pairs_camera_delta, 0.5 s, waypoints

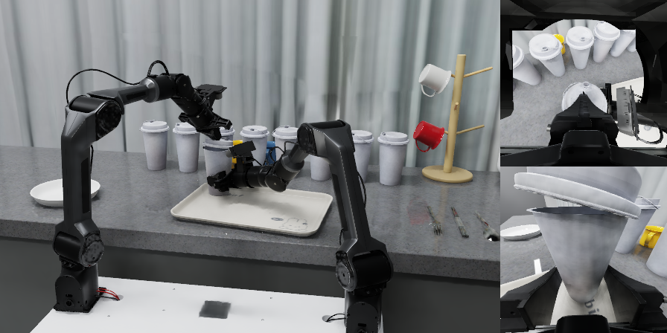R -84 29 1448, -73 1 68, 66 -23 71, 67. L -92 -85 1414, 39 53 76, 82 17 -54, 0. Camera 513, 0 -95 -30

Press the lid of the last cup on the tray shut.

R: position x=+0 y=+0 z=+0 rotation rx=+0.1 ry=+0.0 rz=+0.0 grip=-6 | L: position x=+0 y=+25 z=+2 rotation rx=-3.1 ry=-0.3 rz=+1.5
